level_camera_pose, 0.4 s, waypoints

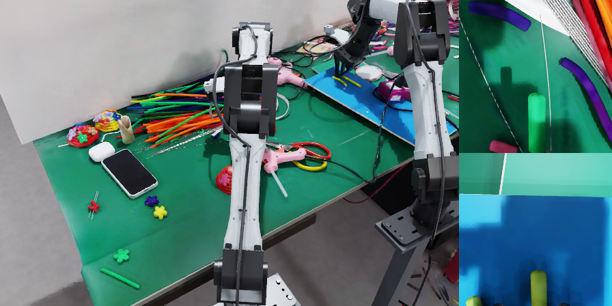R 328 712 1117, -21 95 21, 76 3 65, 23. L 24 698 881, -16 98 8, 10 -6 99, 4. Camera 756, 0 68 73, 100 1 0
R582678529479595521576503565023 L506674470484598508510494599004

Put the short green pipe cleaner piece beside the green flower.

R580665529475592531571496570023 L497662454486598513524491597000
